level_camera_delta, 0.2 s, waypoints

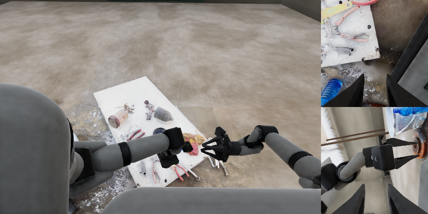R 184 569 334, -100 0 1, 0 99 -17, 29. L 33 673 319, 0 100 0, 34 0 -94, 29. Base. Camera 970, 1 71 71, 100 -1 0

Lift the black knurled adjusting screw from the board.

R498510503500501501501 L499514500500500500500
